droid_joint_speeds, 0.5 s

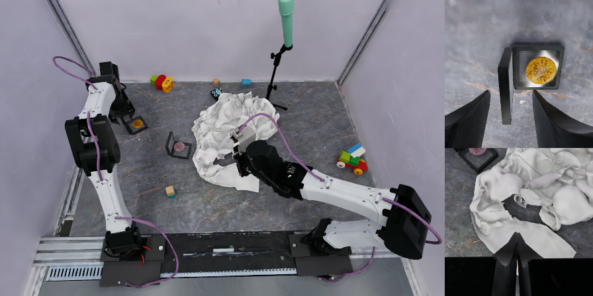R joints 54 72 45 -3 17 9, 252 -27 161, 71 50 -49, 58 -82 0, 0. L joints 9 127 110 -52 -9 -21, 479 400 79, 32 21 -92, 54 -84 -1, 47. Camera -144 43 902, 51 -3 -86, -3 -100 2

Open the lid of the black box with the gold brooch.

[0.00, 0.00, 0.00, 0.00, 0.00, 0.00, 1.00, 0.00, -0.01, -0.01, 0.00, 0.00, 0.00, 0.45]
